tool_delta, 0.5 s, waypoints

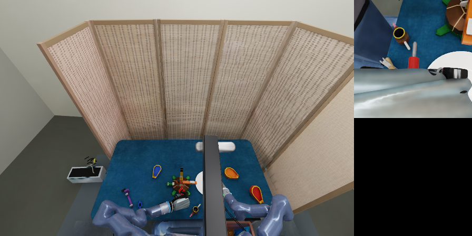R 249 1170 389, -49 82 -30, -23 21 95, 15, tips -32 87 128, -30 126 130, -28 83 92, -42 84 79, -72 97 93. L 34 1119 349, 2 69 73, 100 2 -5, 13, tips 15 86 121, 13 122 123, 15 85 84, 29 85 71, 58 99 87. Camera 1302, 0 72 70, 100 0 0

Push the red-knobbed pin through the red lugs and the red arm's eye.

R561556509513505521485t500500500i500500500 L500500500500500500487t500499500i500500500
